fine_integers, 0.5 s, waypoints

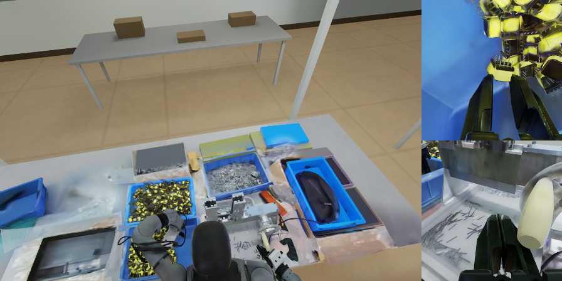R 118 -193 121, 82 53 -21, 55 -84 0, 0. L 248 185 42, 11 17 -98, 48 86 20, 17. Camera -120 5 1100, 67 -3 -74, -8 -100 -3
11753,-19273,12081,-21067,-6272,-17038,0,24775,18547,4160,7733,29667,2971,1655

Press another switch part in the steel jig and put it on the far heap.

11812,-19338,12154,-21110,-6225,-16965,0,24792,18746,4960,7853,29678,3090,961
